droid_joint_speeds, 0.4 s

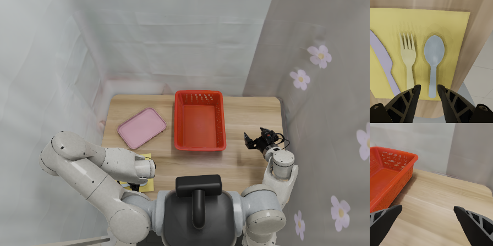R joints -114 -83 125 -135 -10 49 55, 357 -307 156, 80 20 -56, 25 -97 1, 82. L joints -36 -47 81 -142 -77 56 14, 178 296 60, -2 34 -94, -100 -9 -1, 27. Camera -32 34 1228, 39 -1 -92, -6 -100 -1

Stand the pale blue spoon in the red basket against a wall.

[0.00, 0.00, 0.00, 0.00, 0.00, 0.00, 0.00, 0.00, 0.37, -0.21, 0.01, 0.18, -0.17, -0.25, 0.31, 0.66]
